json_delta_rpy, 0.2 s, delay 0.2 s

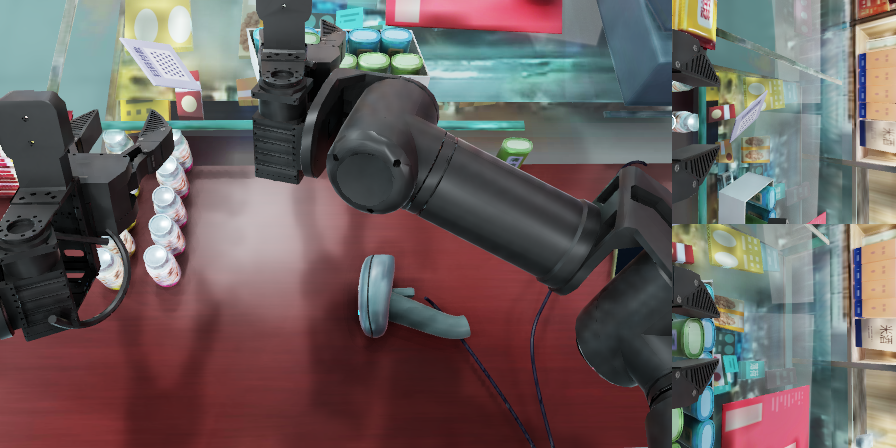R 655 18 208, 82 -1 -57, -2 -100 0, 39. L 518 209 230, 82 0 -57, 0 -100 0, 56. Camera 149 2 868, 37 -3 -93, -1 -100 2

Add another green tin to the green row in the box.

{"right": {"position": {"x": -1.1, "y": -3.2, "z": -4.9}, "grip": 0.27}}
